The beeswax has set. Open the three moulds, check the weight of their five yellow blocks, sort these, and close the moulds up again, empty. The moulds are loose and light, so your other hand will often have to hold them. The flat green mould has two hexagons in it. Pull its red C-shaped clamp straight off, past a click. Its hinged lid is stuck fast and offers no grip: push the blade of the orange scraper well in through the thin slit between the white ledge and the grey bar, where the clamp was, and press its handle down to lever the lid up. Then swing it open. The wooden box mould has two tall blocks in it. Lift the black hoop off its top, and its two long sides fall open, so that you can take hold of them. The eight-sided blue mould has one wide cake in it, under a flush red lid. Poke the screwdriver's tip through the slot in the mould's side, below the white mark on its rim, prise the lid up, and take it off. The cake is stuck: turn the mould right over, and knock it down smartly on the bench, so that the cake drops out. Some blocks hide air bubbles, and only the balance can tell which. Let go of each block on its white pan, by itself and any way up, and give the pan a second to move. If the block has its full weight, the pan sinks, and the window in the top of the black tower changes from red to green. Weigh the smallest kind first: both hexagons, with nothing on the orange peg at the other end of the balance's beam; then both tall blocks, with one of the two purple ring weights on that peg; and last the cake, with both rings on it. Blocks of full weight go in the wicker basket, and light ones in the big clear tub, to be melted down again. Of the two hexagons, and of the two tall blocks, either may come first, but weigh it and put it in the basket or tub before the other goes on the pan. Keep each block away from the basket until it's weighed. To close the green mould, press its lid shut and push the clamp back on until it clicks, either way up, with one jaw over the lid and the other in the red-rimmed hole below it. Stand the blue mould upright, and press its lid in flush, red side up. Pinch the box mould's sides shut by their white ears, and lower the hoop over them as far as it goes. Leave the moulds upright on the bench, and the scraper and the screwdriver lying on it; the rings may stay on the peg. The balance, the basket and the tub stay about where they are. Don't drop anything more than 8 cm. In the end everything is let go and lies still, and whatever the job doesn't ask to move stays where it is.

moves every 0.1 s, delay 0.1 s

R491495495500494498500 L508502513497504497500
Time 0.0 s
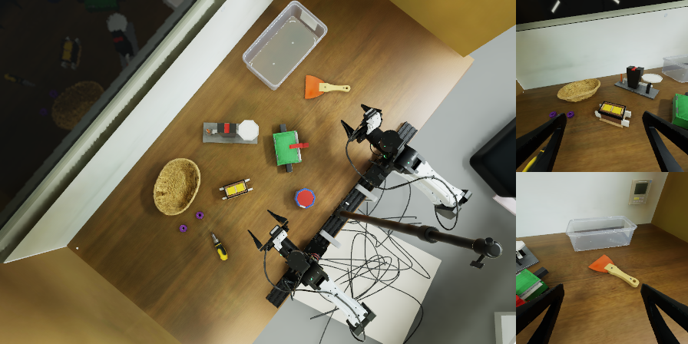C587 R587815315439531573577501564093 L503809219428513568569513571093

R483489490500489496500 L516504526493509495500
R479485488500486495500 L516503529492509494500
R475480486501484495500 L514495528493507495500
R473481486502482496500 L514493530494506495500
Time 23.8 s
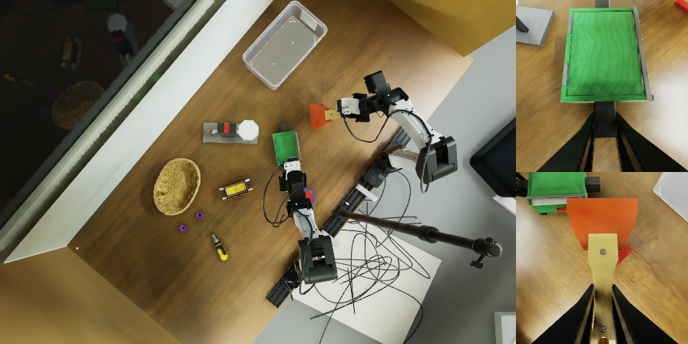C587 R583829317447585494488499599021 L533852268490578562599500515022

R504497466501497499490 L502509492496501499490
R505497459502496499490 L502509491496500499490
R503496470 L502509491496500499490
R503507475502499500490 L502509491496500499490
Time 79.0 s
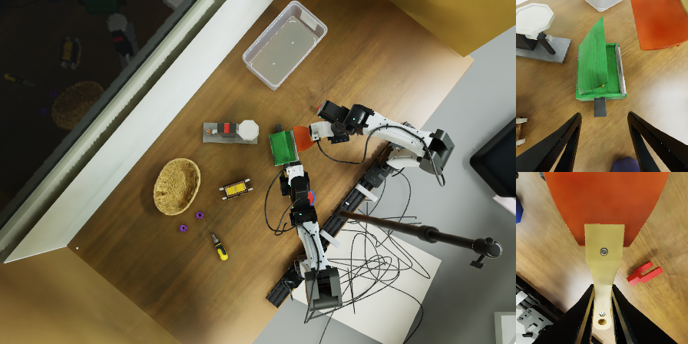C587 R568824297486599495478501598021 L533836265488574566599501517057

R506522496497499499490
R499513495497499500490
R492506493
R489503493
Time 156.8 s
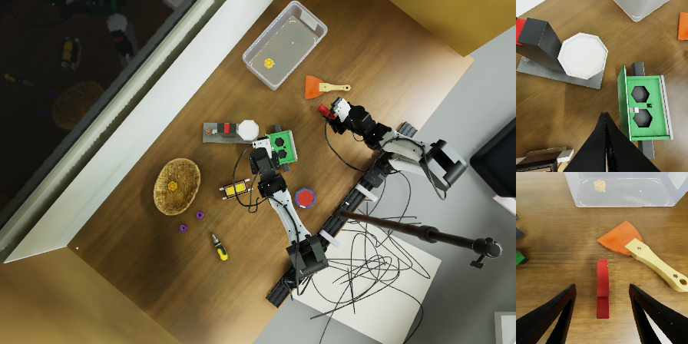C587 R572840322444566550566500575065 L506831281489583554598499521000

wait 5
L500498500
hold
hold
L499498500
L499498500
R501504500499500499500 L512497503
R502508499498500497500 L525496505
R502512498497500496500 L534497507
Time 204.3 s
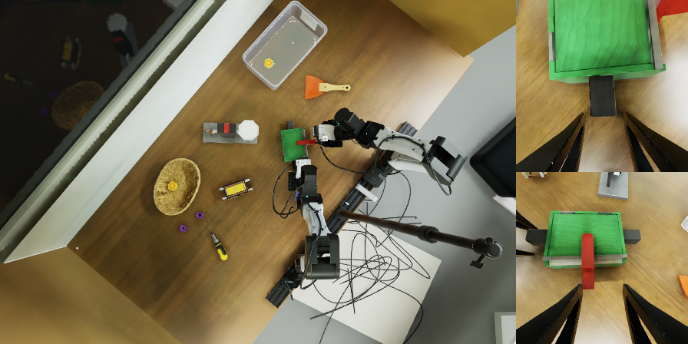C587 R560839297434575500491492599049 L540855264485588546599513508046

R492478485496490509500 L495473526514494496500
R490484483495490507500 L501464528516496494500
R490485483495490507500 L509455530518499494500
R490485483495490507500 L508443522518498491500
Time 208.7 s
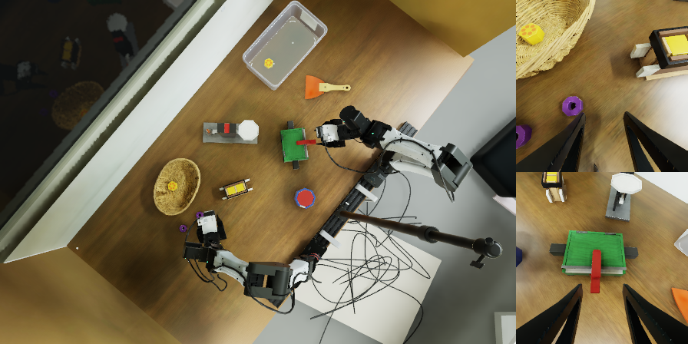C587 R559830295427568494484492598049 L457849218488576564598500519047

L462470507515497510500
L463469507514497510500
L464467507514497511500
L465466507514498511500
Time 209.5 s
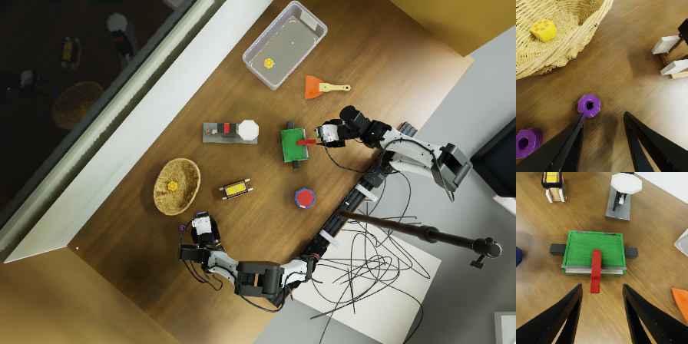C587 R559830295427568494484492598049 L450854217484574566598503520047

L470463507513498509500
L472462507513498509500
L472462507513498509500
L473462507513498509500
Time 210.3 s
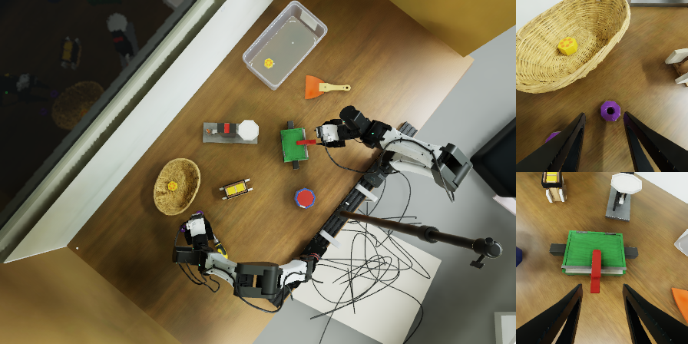C587 R559830295427568494484492598049 L443849218478568570597509522047

L497485504504500502500
L497488502502500502500
L497492501
L498496500
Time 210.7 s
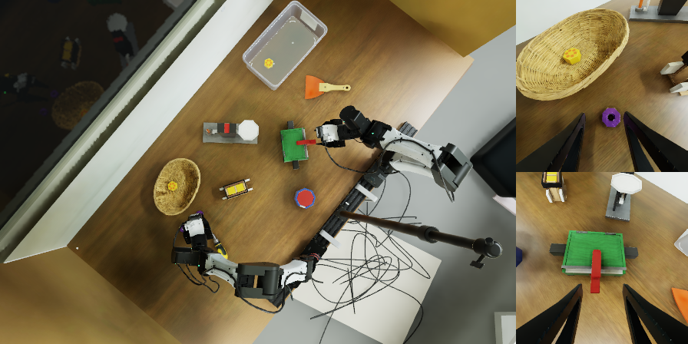C587 R559830295427568494484492598049 L443846219478564573597508523047

hold
hold
hold
L503509502499504499500
L505515505499508497500
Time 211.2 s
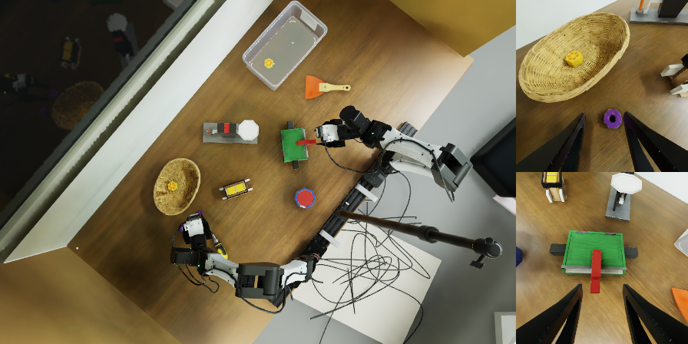C587 R559830295427568494484492598049 L442845220477564573597508523047

L505520507498510497500
L506524507499509497500
L509528504499506496500
L509527503499504495500
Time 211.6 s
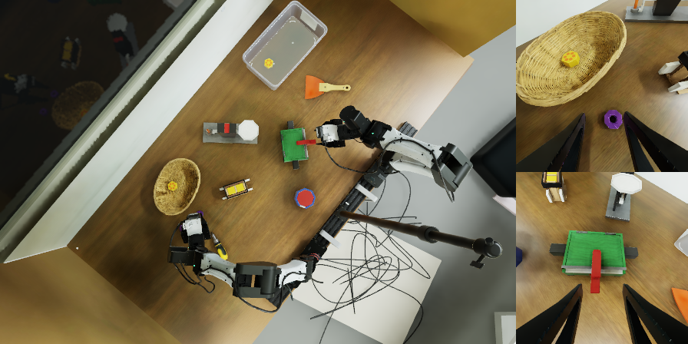C587 R559830295427568494484492598049 L442845220482565574598507518047

L509526503499503495500
L509526503499503494500
L509526502499503494500
L509526502499503494500
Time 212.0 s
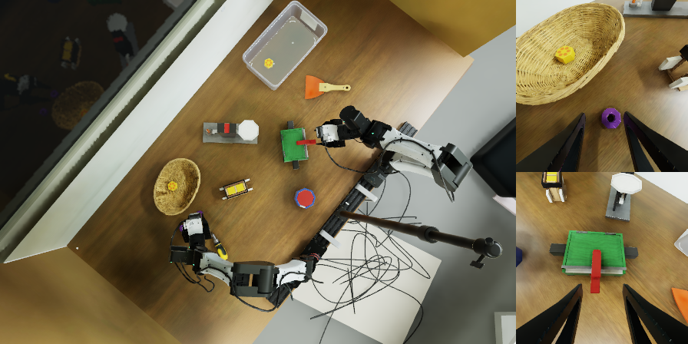C587 R559830295427568494484492598049 L443849220485566574599505516047

L509525502500502495500
L508522503500502496500
L508519503500502496500
L508519502500502496500
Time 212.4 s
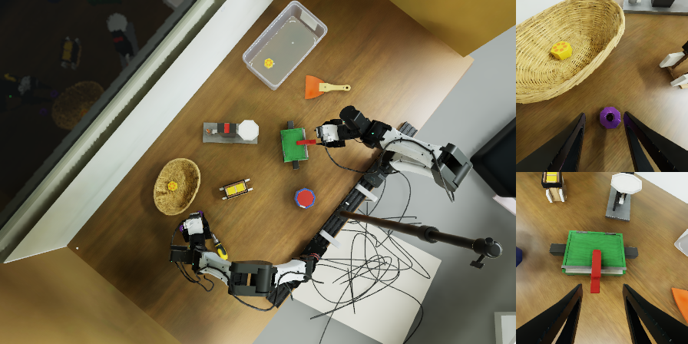C587 R559830295427568494484492598049 L443850220486566574599504516047

L508519502500502496500
L508519502500502496500
L508519503500502496500
L507515502499502497500
L505508502
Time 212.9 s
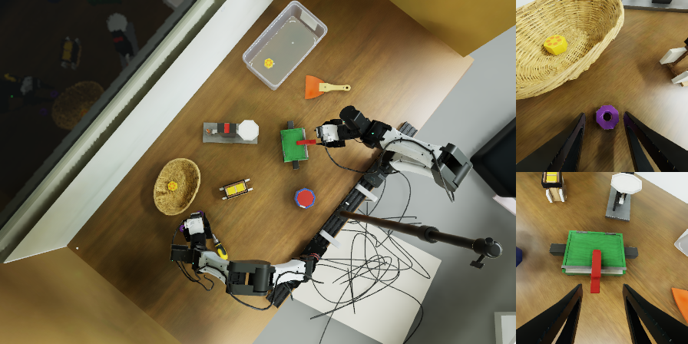C587 R559830295427568494484492598049 L444854220488566574599501515047

L503503502
L503502502
L502502502
L502502501
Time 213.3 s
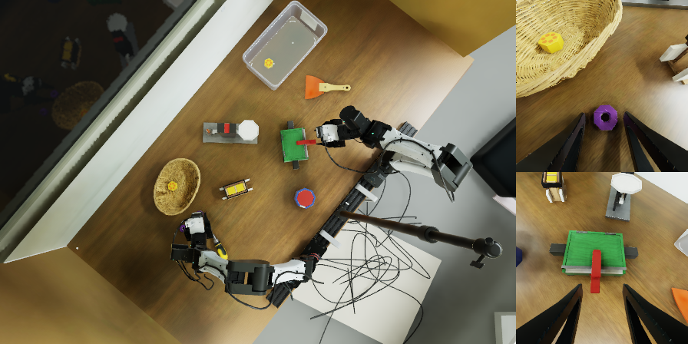C587 R559830295427568494484492598049 L445855220489567574599501514047

L501502500
hold
hold
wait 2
L501501499500499499460
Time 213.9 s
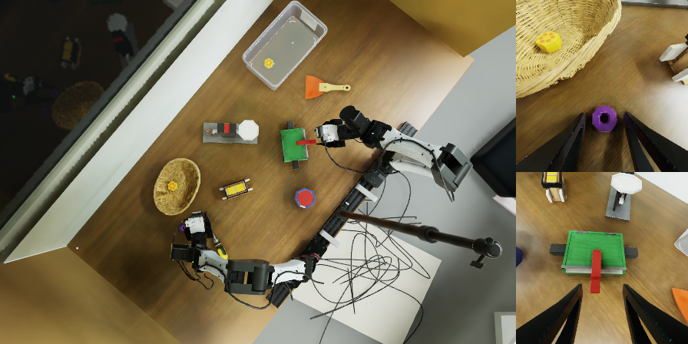C587 R559830295427568494484492598049 L445855221490567574599500513047

L500500499500499500460
L501500499500499499473
L501500499500499499473
L501501500500500500473
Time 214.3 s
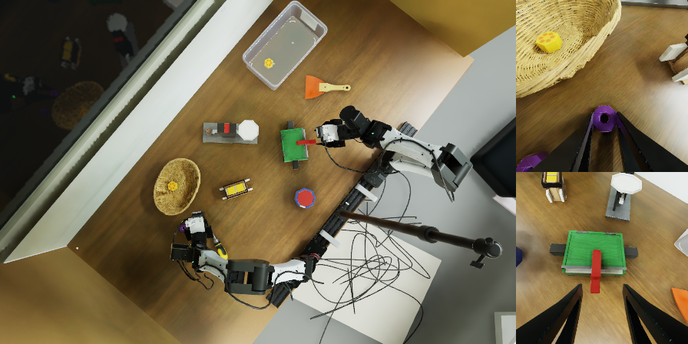C587 R559830295427568494484492598049 L445855221490567574599500513028

L498487500501500503490
L495474500501500507490
L493468501501500508490
L490462501501500510490
L492444501501499508490
L495428501501499506490
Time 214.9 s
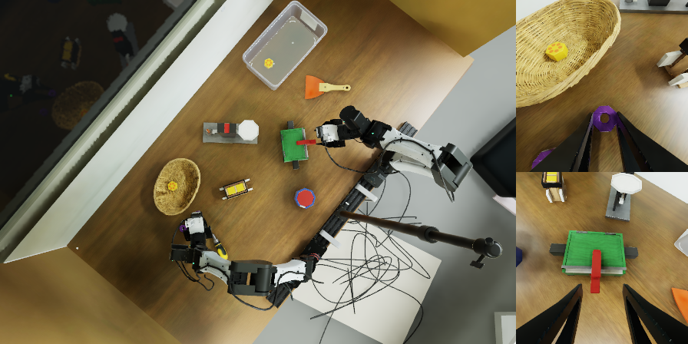C587 R559830295427568494484492598049 L445850221488566574599503513028

L494418512501500507490
L490414524501500510490
L494442536501501507490
L497469541501501504490
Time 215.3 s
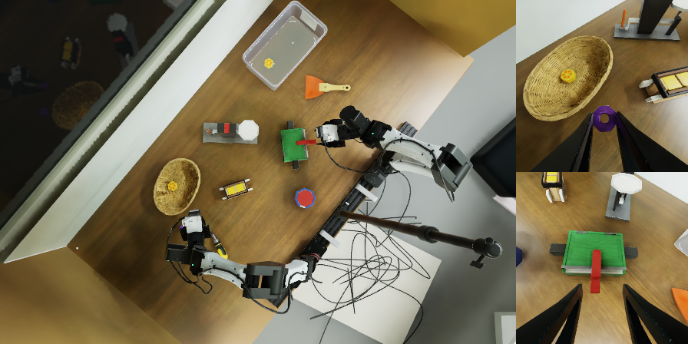C587 R559830295427568494484492598049 L445831225488566574599505512028

L498490542500500500490
L496493530
L495494530500499500490
L495495533
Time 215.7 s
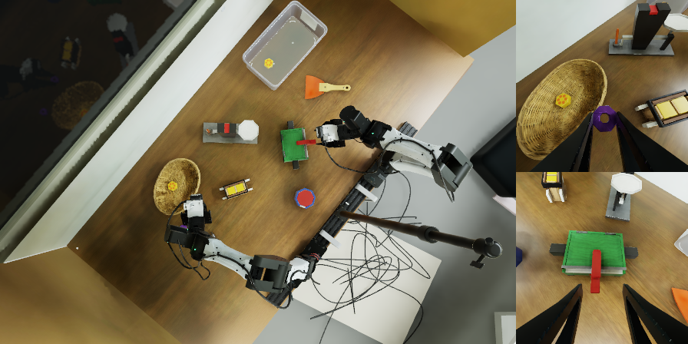C587 R559830295427568494484492598049 L447827238490565575600506508027

L496494541500500501490
L497493533
L496493532500499500490
L495492534500499501490
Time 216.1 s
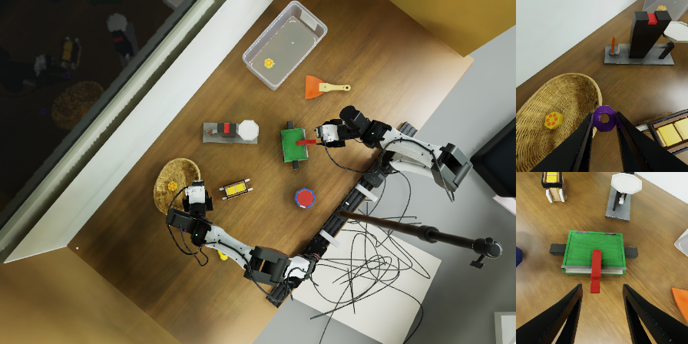C587 R559830295427568494484492598049 L448828250493566575600504506027

L496492541
L497493533500500501490
L496493533
L495493535500499501490
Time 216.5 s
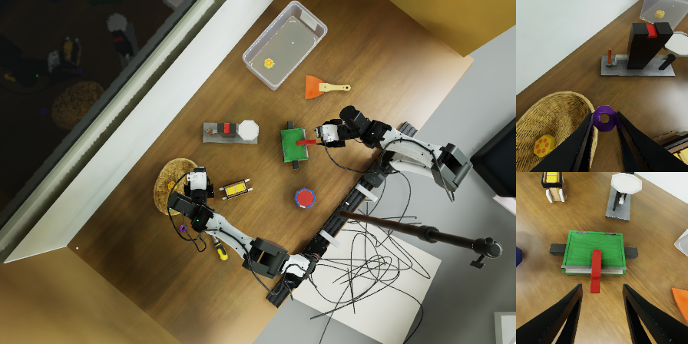C587 R559830295427568494484492598049 L450828262495566575600504503027

L498494541500500500490
L499494533
L499494532
L498494534500499500490
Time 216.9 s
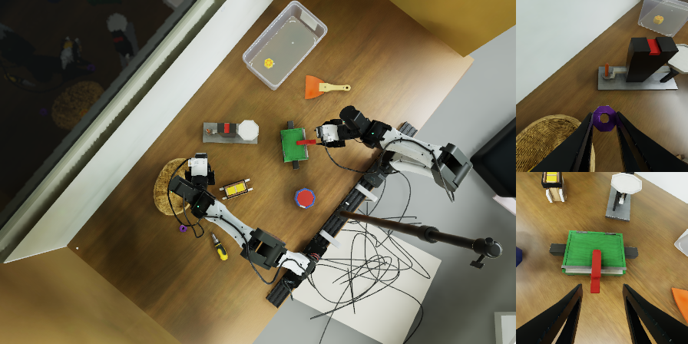C587 R559830295427568494484492598049 L451828274498566575600503501027

L498494541
L499495532500500500490
L500495532
L497494535500499500490
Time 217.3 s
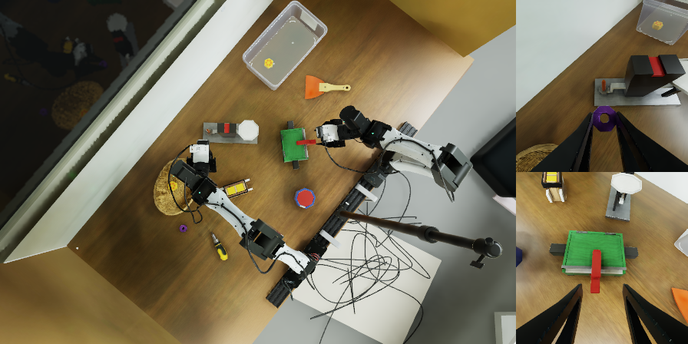C587 R559830295427568494484492598049 L453828285500566575600502498027

L497493539500500501490
L499494534
L498500524
L495505516501499502490
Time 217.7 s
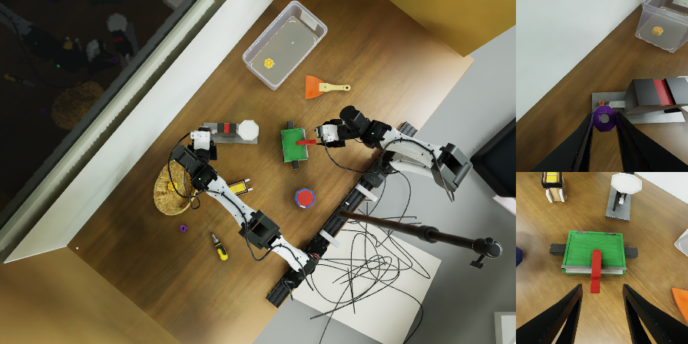C587 R559830295427568494484492598049 L454829296502567575600501496027

L494507513
L494507512
L496503512
L496499511502499502490
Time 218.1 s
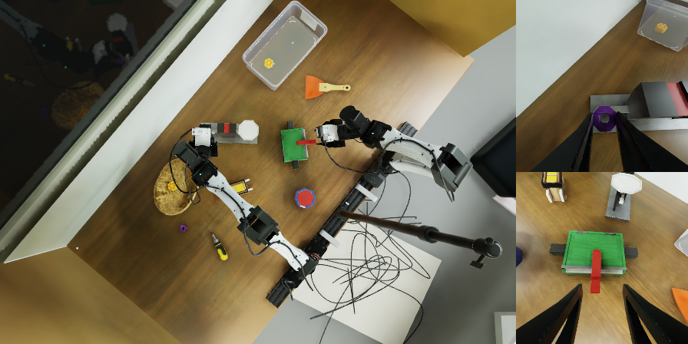C587 R559830295427568494484492598049 L454834300503567574600500496027

L495497511502499502490
L494498510502499503490
L495499510502499503490
L496498510502499502490
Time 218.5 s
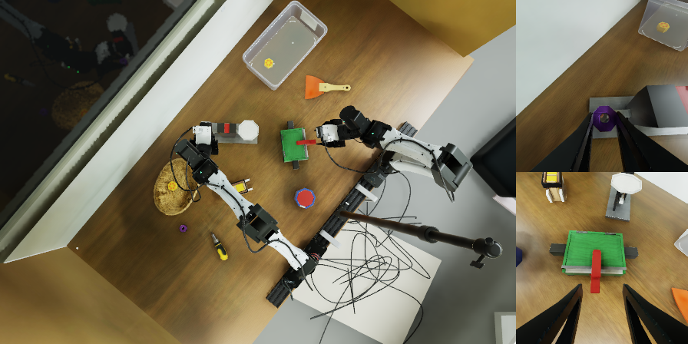C587 R559830295427568494484492598049 L454836302503567574600500496027

L496496508
L495494506
L494492505502499503490
L494492505502499503490
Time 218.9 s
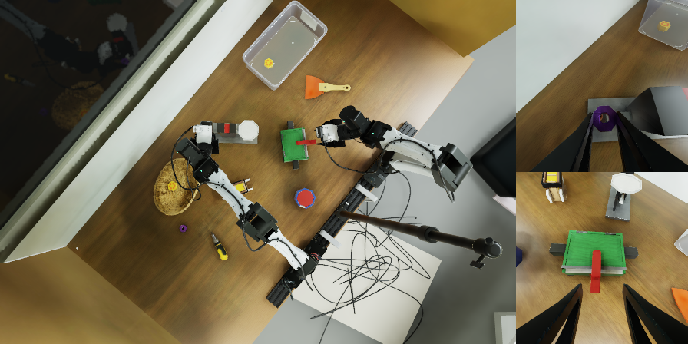C587 R559830295427568494484492598049 L454837302504567574600499495027

L496494504
L498497502
hold
hold
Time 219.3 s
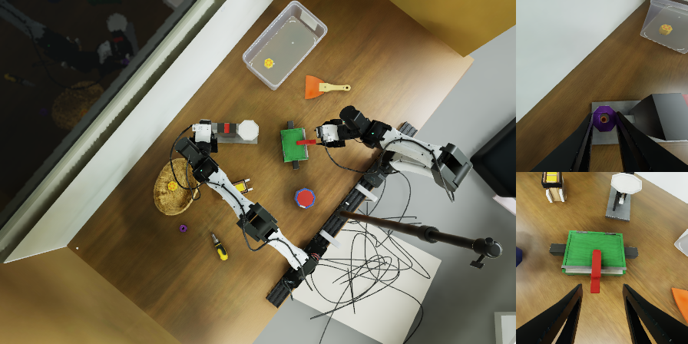C587 R559830295427568494484492598049 L453835304502566575600502496027

hold
L500506500499500499490
L501513499498500498490
L502518498497500498490
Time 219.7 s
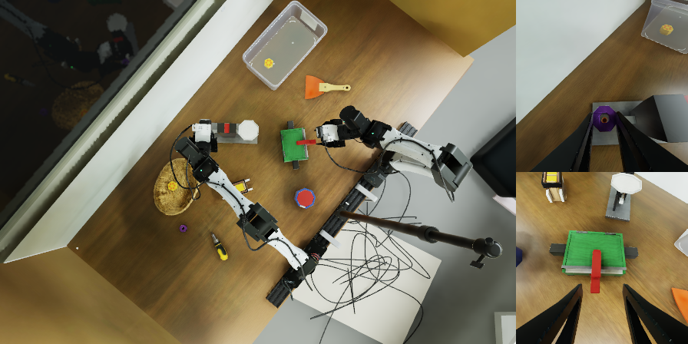C587 R559830295427568494484492598049 L453836304501566575600502496027

L502519497497500497490
L502515498498500498490
L503511498
L503514498498501498490
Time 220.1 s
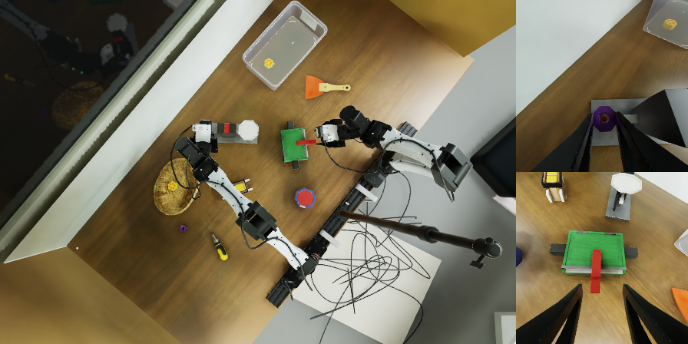C587 R559830295427568494484492598049 L453839304502567574600501497027

L503517497497501497490
L503520497497501497490
L504522497497501497490
L504522496497500497490
L503513497498500498490
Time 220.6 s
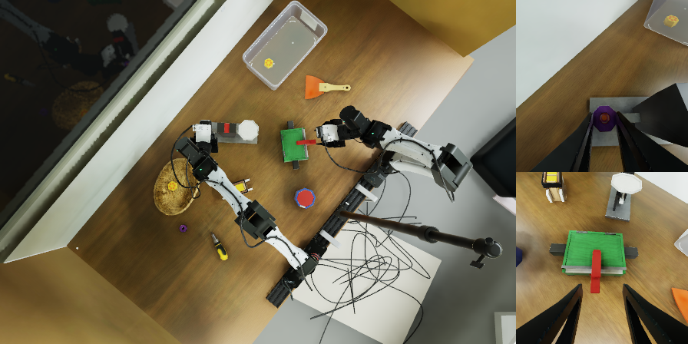C587 R559830295427568494484492598049 L453842304503568573600499496027

L503506497
L504506497
L504506497
L504506497
L504506497
L503505497
L503504497
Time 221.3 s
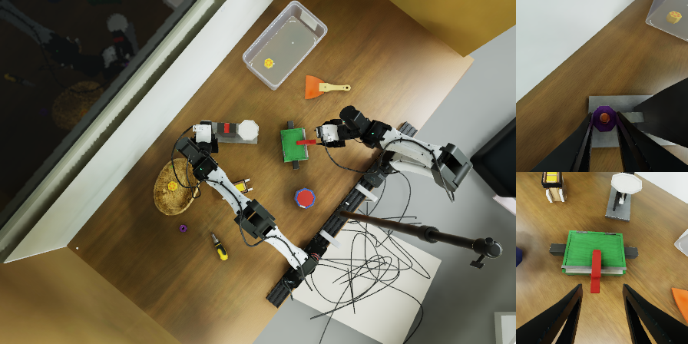C587 R559830295427568494484492598049 L453844304503568573600499497027

L503503497
L503503497
L503503497
L503502497
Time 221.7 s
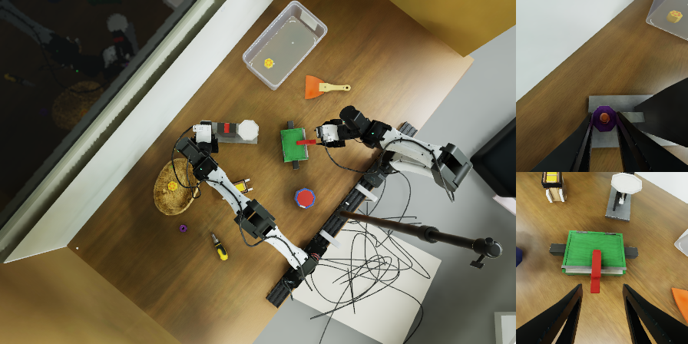C587 R559830295427568494484492598049 L453844304503568573600499497027

L502502498
L502502498
L502501499
L501501499
L501501499
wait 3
L501501499499500499514
L501501499499500499511
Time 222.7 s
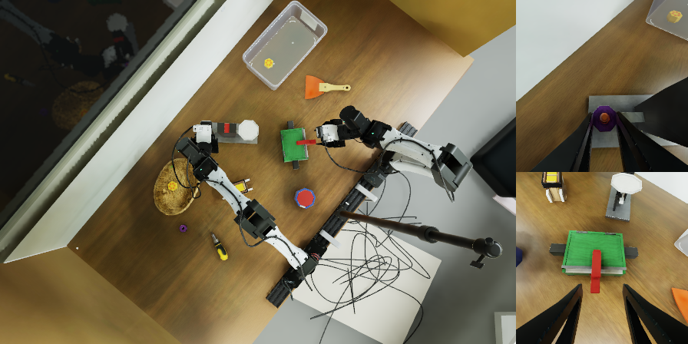C587 R559830295427568494484492598049 L453844303503568573600499497028

L500501500500500500509
L497500502
L496501502
L497501501
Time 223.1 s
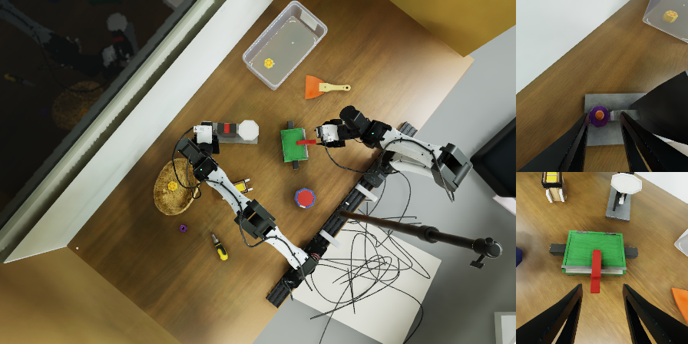C587 R559830295427568494484492598049 L455844303506569572600496496038

L495478503503500505500
L493455505506500508500
L495444504506500507500
L496434503505500506500
L482438497506499507500
L466443492508499509500
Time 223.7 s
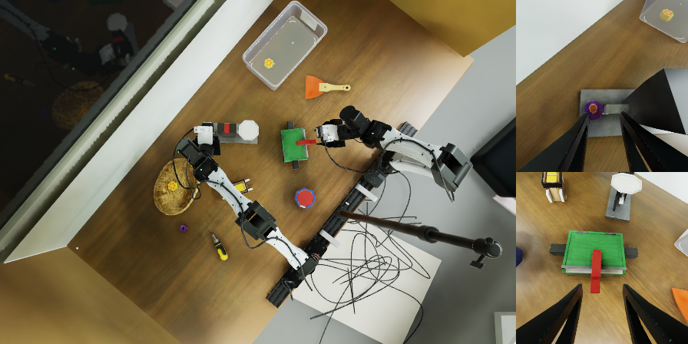C587 R559830295427568494484492598049 L456843300508571570600492497038

L456452485508499509500
L457461485508499508500
L479470489507493506500
L506477493506488504500
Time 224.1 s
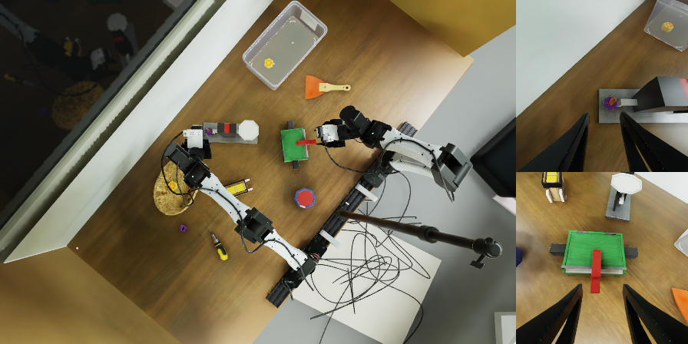C587 R559830295427568494484492598049 L447832295502570572600497500038

L520477489503481500500
L517460489504477501500
L507455487505473501500
L502462482504471500500
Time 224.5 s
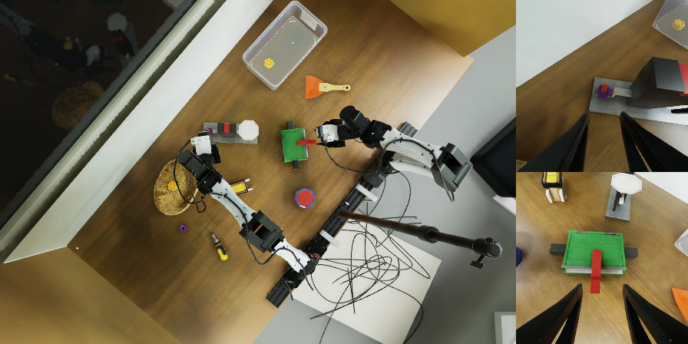C587 R559830295427568494484492598049 L454835290492570571599495516038

L501472480503470499500
L502476480502470499500
L502474482503470500500
L500470482504469501500
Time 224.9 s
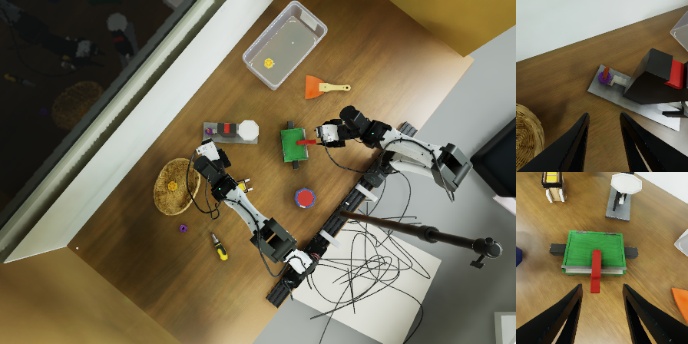C587 R559830295427568494484492598049 L460835282477573564590492542038

L498469482504469502500
L498469481505469502500
L498471480504468502537
L499473478504468502537
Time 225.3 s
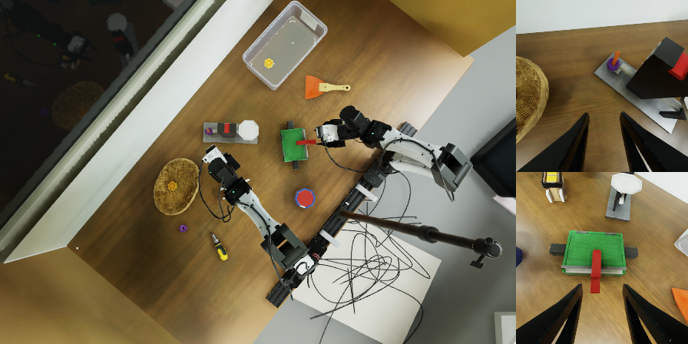C587 R559830295427568494484492598049 L465835275464576554576491565048

L499473478504468502517
L500474478504468503500
L499473479505468503500
L500473479505468504500
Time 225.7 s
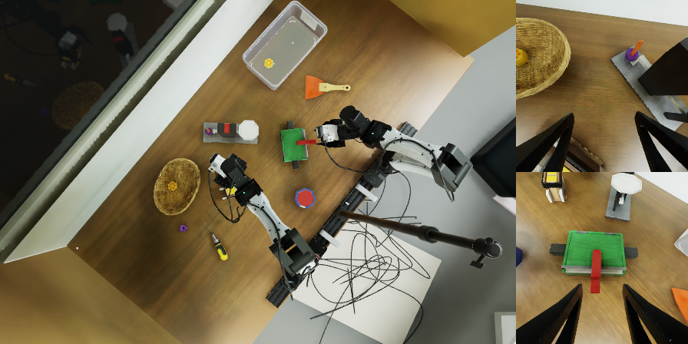C587 R559830295427568494484492598049 L469835268454579541557492581074

L499470480506468504500
L498468482507468505500
L497466485508468505500
L497464487510468506500
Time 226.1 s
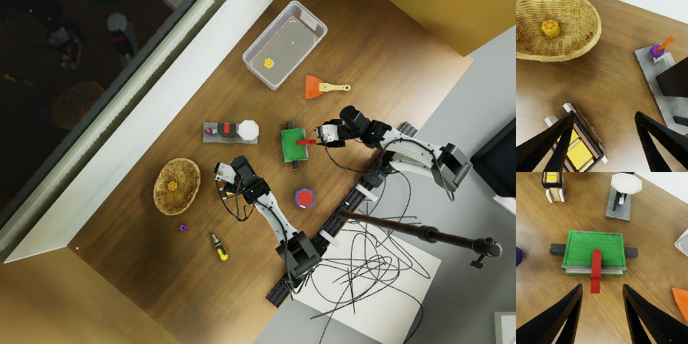C587 R559830295427568494484492598049 L475835259447583520529495595074

L496467489509468507500
L495469492509468507500
L496472492509468507500
L496477493509469507500
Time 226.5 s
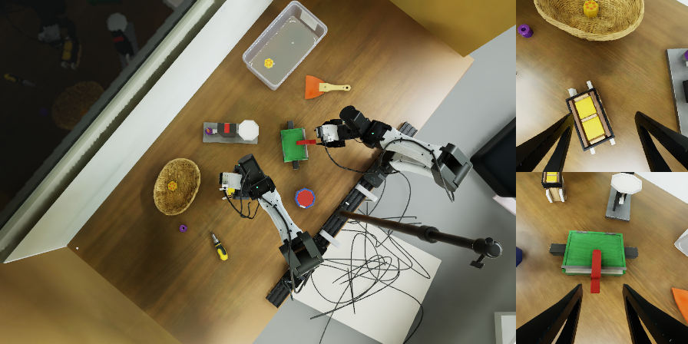C587 R559830295427568494484492598049 L481835251447585501501500600074

L493481499509476508500
L490489505509482508500
L489493508508487508500
L490495508507490507500
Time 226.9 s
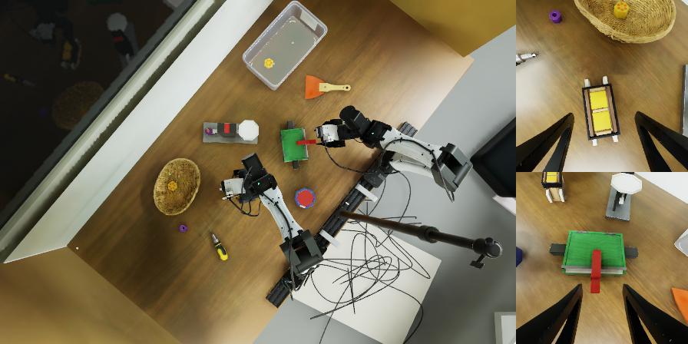C587 R559830295427568494484492598049 L482834247446584491481498598074

L491495507506492506500
L491495507505493506500
L492497506504494506500
L493498506504494506500
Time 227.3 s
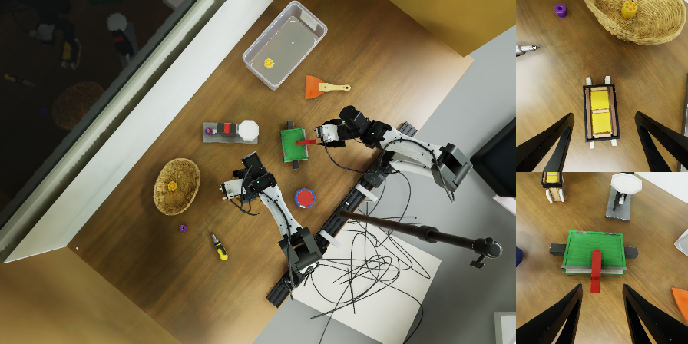C587 R559830295427568494484492598049 L483837247446584489473496596074

L493498505504494505500
L493497504503495505500
L492496504503497505500
L492494505502498505500
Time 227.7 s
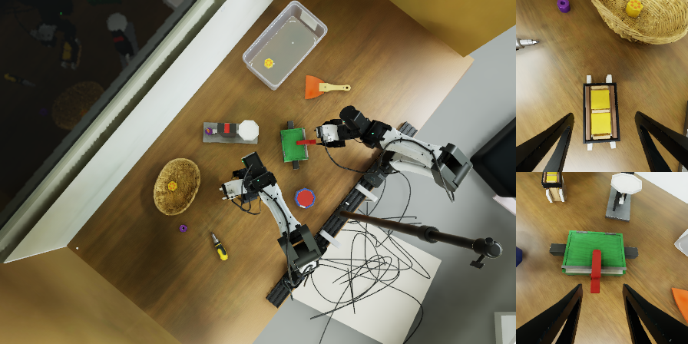C587 R559830295427568494484492598049 L483838247446584488470495595074

L492493505502498505500
L492492506502498505500
L492492506502498505500
L493492506502499504500
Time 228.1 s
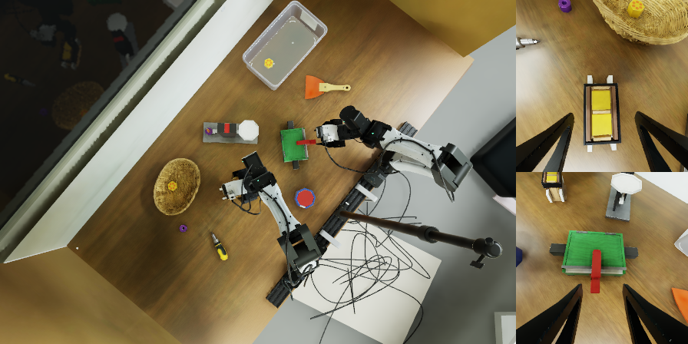C587 R559830295427568494484492598049 L483839246446583487468494595074

L494492507503500504500
L495492507503500503500
L497494505
L498495503
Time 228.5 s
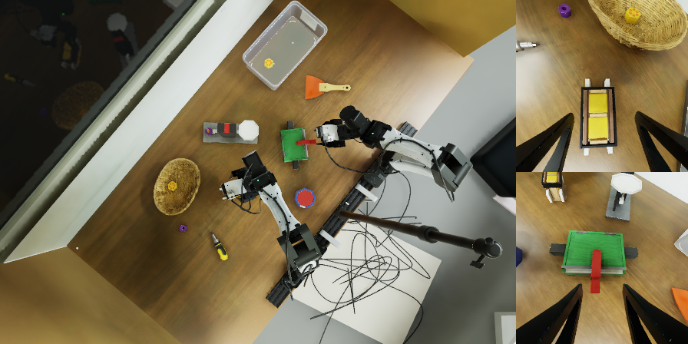C587 R559830295427568494484492598049 L481838247443581487468493594074

L499497501
L500498501
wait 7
L500506498499500499500
L499511496497499498500
